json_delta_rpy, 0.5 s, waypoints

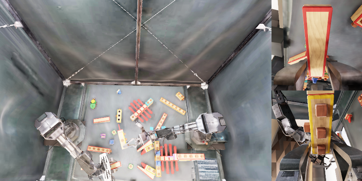R -105 61 234, -32 94 -6, 16 -1 -99, 31. L -212 117 129, 11 -42 -90, 94 33 -4, 31. Camera -220 17 1235, 43 -1 -90, 2 -100 2

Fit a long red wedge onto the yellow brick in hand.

{"right": {"position": {"x": 6.6, "y": -1.8, "z": 13.3}, "rotation": {"roll": -0.3, "pitch": 8.5, "yaw": -1.4}, "grip": 0.00}, "left": {"position": {"x": 13.5, "y": -16.4, "z": 73.2}, "rotation": {"roll": -1.9, "pitch": 6.5, "yaw": 15.0}, "grip": 0.00}}
